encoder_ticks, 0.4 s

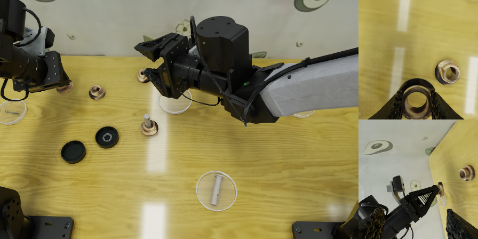R joints 49 98 48 35 -9 93, 304 78 170, 51 82 -26, -21 -17 -96, 57. L joints 0 80 46 -29 7 -12, 322 288 79, 45 -13 -88, 11 -97 20, 28. Camera -86 1 564, 54 2 -84, 2 -100 0
2607,3166,2596,2447,1943,3108,57,2046,2956,2576,1719,2130,1917,28

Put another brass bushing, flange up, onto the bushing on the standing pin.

2618,3179,2616,2417,1960,3138,58,2084,2994,2666,1593,2390,1657,0
